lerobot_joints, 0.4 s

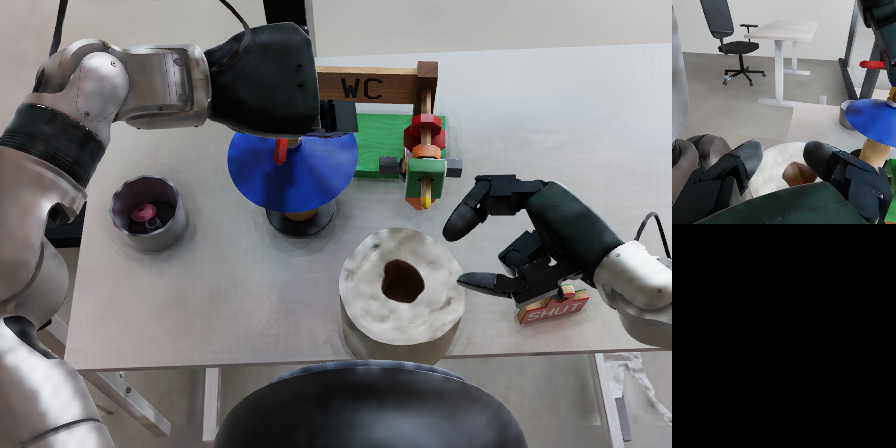R joints -60 -82 89 -20 65 -11 -13, 261 -79 181, -20 94 -27, 98 21 0, 33, tips -15 66 132, -16 108 129, -50 44 61. L joints -90 48 -75 41 45 -54 22, 374 71 212, 17 2 -98, -6 -100 -4, 54, tips 31 53 123, 34 116 129, 53 42 46. Camera -8 5 766, 46 3 -89, 1 -100 -3
{"right_j1.pos": -60.0, "right_j2.pos": -82.4, "right_j3.pos": 88.6, "right_j4.pos": -19.8, "right_j5.pos": 65.4, "right_j6.pos": -11.1, "right_j7.pos": -12.8, "right_grip.pos": 35, "right_thumb_x.pos": -14.5, "right_thumb_y.pos": 65.6, "right_thumb_z.pos": 131.7, "right_index_x.pos": -15.7, "right_index_y.pos": 107.6, "right_index_z.pos": 129.4, "right_middle_x.pos": -50.0, "right_middle_y.pos": 43.9, "right_middle_z.pos": 61.3, "left_j1.pos": -90.1, "left_j2.pos": 47.9, "left_j3.pos": -75.1, "left_j4.pos": 40.7, "left_j5.pos": 45.1, "left_j6.pos": -54.5, "left_j7.pos": 22.5, "left_grip.pos": 56, "left_thumb_x.pos": 31.3, "left_thumb_y.pos": 53.5, "left_thumb_z.pos": 122.6, "left_index_x.pos": 33.6, "left_index_y.pos": 115.5, "left_index_z.pos": 128.5, "left_middle_x.pos": 52.8, "left_middle_y.pos": 41.5, "left_middle_z.pos": 46.1}

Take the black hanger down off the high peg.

{"right_j1.pos": -60.0, "right_j2.pos": -82.4, "right_j3.pos": 88.6, "right_j4.pos": -19.8, "right_j5.pos": 65.4, "right_j6.pos": -11.1, "right_j7.pos": -12.8, "right_grip.pos": 31, "right_thumb_x.pos": -14.5, "right_thumb_y.pos": 65.3, "right_thumb_z.pos": 131.8, "right_index_x.pos": -15.8, "right_index_y.pos": 107.8, "right_index_z.pos": 129.5, "right_middle_x.pos": -50.0, "right_middle_y.pos": 43.9, "right_middle_z.pos": 61.2, "left_j1.pos": -93.3, "left_j2.pos": 40.5, "left_j3.pos": -78.2, "left_j4.pos": 55.2, "left_j5.pos": 52.5, "left_j6.pos": -59.2, "left_j7.pos": 33.1, "left_grip.pos": 61, "left_thumb_x.pos": 31.1, "left_thumb_y.pos": 54.3, "left_thumb_z.pos": 122.6, "left_index_x.pos": 33.6, "left_index_y.pos": 115.5, "left_index_z.pos": 128.5, "left_middle_x.pos": 52.8, "left_middle_y.pos": 41.5, "left_middle_z.pos": 46.1}
